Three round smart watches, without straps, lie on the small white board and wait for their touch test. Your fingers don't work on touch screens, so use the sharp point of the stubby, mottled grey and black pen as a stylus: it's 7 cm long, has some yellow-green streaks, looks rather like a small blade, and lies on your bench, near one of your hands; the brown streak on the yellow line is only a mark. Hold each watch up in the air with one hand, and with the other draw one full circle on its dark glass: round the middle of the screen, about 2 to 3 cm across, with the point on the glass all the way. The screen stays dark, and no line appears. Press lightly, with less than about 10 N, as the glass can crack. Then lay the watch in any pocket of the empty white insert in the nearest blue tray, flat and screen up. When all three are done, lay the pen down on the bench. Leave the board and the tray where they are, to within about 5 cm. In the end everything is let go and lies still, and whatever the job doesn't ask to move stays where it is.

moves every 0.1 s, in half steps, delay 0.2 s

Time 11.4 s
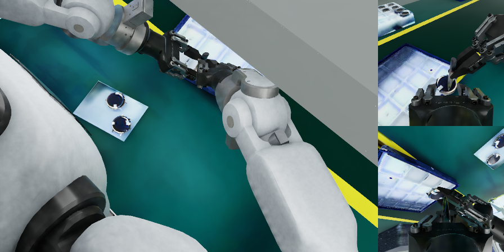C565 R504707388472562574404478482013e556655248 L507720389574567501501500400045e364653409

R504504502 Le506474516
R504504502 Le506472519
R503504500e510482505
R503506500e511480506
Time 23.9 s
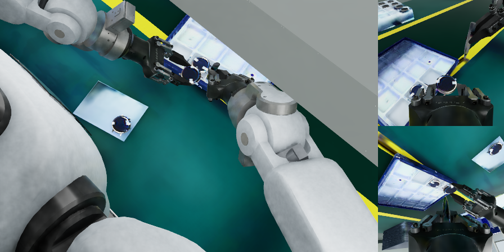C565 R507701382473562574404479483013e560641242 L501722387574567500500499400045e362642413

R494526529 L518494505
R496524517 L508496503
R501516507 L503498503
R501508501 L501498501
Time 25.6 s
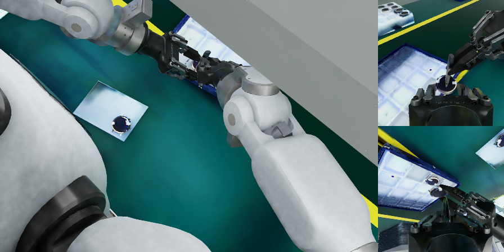C565 R505706389473562574404479483013e561646251 L507720388574567500501500400045e367645415

R503504497
R501504499 Le507486507
R501504499 Le505484509
R500504500
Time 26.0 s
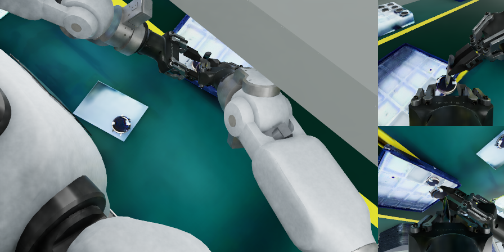C565 R505707389473562574404479483013e561646251 L507720388575567500501500400045e367644415

hold
R499504499
R500504497
R500500500
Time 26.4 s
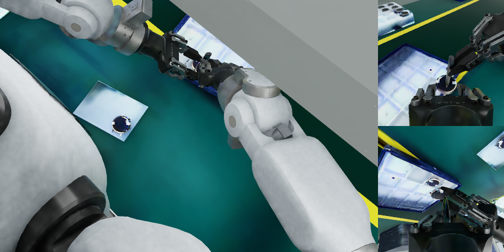C565 R505708389473562574404479483013e561646251 L507720388574567500501500400045e367643416

L500500500
hold
hold
R502504493
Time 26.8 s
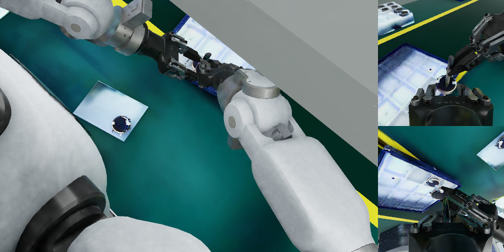C565 R505708389473561574404479483013e561646251 L506720388574567500501500400045e367643416

R502508487
R507508483
R508508482
R512506484
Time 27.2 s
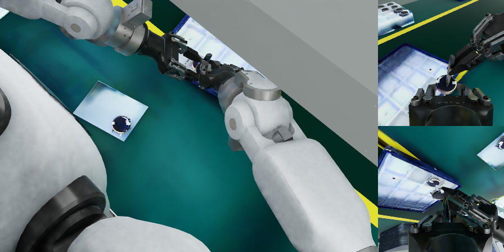C565 R506708388473561574404479482013e561646250 L506720388574567500501500400045e368643416

R514504485
R516504491 Le505488506
R519502494 Le507488507
R521502500
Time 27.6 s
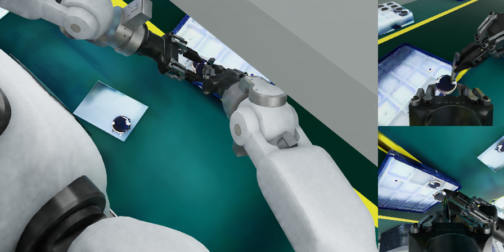C565 R507708386472561574404478482013e560645247 L506720388574567500501499400045e368643416

R524502503
R525502507
R522502510
R515500514
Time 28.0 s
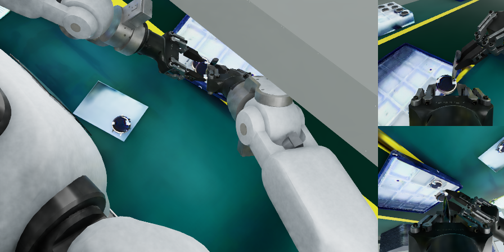C565 R510708386472561574404478482013e561644247 L506720388574567501501500400045e368642417

R509500516
R506500516
R501500516 Le507490507
R496500514 Le507488507
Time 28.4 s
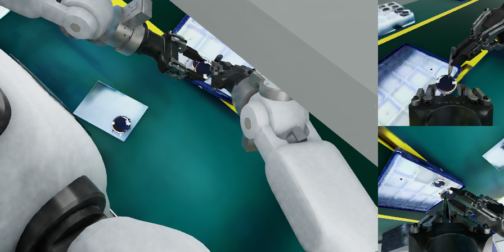C565 R511708389473561574404478482013e561645249 L506720388574567501501500400045e368641417

R492500512
R490502509
R486502505
R483502502
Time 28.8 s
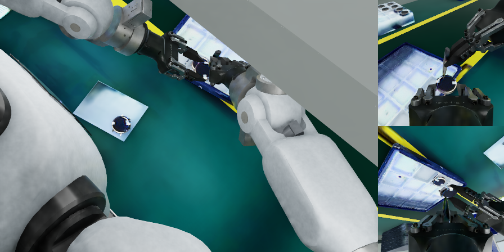C565 R510708391473561574404479483013e561645252 L506720388574567501501500400045e369640417

R480504496
R479506492
R481506488
R482506484
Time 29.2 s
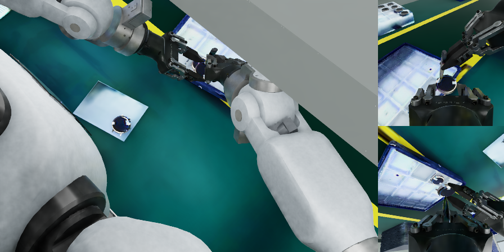C565 R508708392474561575404479483013e561646253 L506720388574567500501500400045e369640418

R485506481
R493506480 Le505490506
R497504479 Le505490506
R502502482
